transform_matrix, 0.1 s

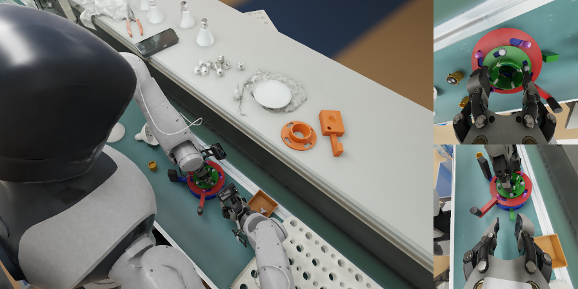R 320 -145 141, 15 81 -57, 98 -19 0, 34. L 358 3 88, 25 -8 -97, -31 -95 0, 66. Camera 64 -334 1065, 38 35 -85, 68 -74 0
right matrix: 0.108 0.982 0.154 0.320 0.559 -0.189 0.807 -0.145 0.822 -0.001 -0.570 0.141; gripper: 0.034
left matrix: 0.916 -0.315 0.248 0.358 -0.305 -0.949 -0.078 0.003 0.260 -0.004 -0.966 0.088; gripper: 0.066

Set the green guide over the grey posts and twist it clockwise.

right matrix: 0.108 0.982 0.154 0.320 0.560 -0.188 0.807 -0.145 0.821 -0.001 -0.570 0.141
left matrix: 0.902 -0.356 0.243 0.359 -0.347 -0.934 -0.080 0.004 0.256 -0.012 -0.967 0.087; gripper: 0.026
